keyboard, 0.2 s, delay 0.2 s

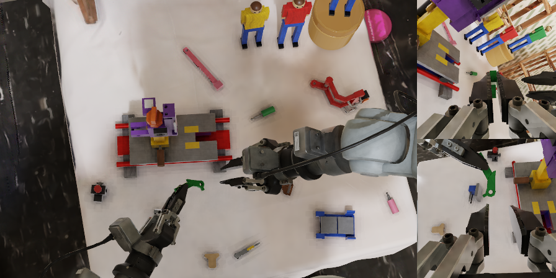R 30 1172 225, -70 71 -1, -2 -1 100, 24. L -46 1192 204, 45 24 86, 51 -86 -2, 5. Camera 1359, 0 97 24, 100 0 0

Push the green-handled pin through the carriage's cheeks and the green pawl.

R> d20 f9 w20 i1 q3 l2 x1 L> x5
